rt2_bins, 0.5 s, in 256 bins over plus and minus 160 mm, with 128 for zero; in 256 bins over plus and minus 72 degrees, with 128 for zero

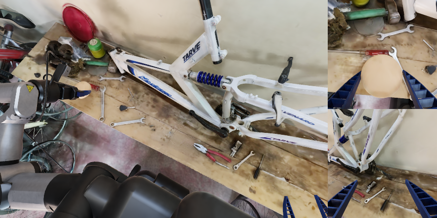R 248 -350 224, 85 48 -19, 47 -88 -11, 102. L 253 596 96, 51 -4 -86, 17 -97 15, 86. Camera 148 96 809, 27 14 -95, 46 -89 0

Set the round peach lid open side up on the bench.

0 129 234 128 154 122 149 0 133 27 165 81 123 125 68
